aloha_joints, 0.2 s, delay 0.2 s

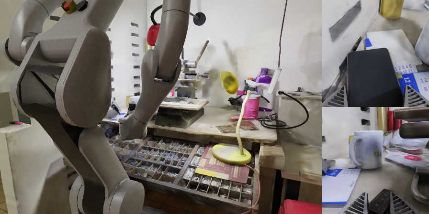R joints -66 -1 -52 -50 -8 44 -32, 327 146 13, 89 43 -17, 43 -90 -4, 28. L joints 97 -4 -10 -132 -15 37 11, 358 341 29, 70 21 -68, 32 -95 4, 78. Camera -619 -460 320, 88 43 -21, 43 -90 -1
[1.691, -0.072, -0.181, -2.302, -0.264, 0.648, 0.197, 0.65, -1.159, -0.023, -0.903, -0.869, -0.147, 0.761, -0.553, 0.23]

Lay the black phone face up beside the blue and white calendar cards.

[1.716, -0.075, -0.179, -2.342, -0.267, 0.663, 0.201, 0.58, -1.205, -0.062, -0.899, -0.985, -0.149, 0.699, -0.545, 0.16]
